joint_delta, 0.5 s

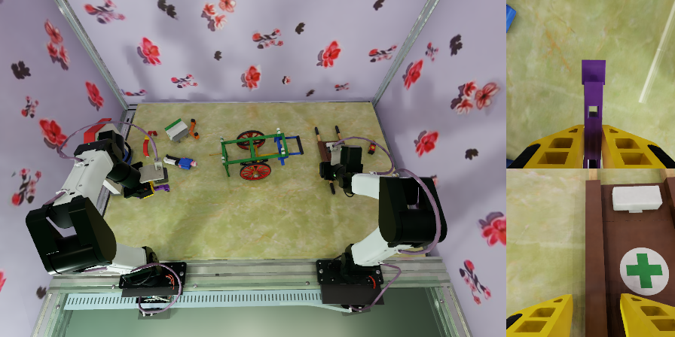R joints 0 93 35 10 -4 -4, 373 -301 32, 67 6 -74, 8 -100 -1, 36. L joints 14 84 62 -66 15 89, 250 328 113, 8 -24 -97, -96 -27 -1, 12. Camera -106 -5 847, 50 -1 -86, -1 -100 0

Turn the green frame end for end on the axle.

R505565542549505508501 L500500500500500500488
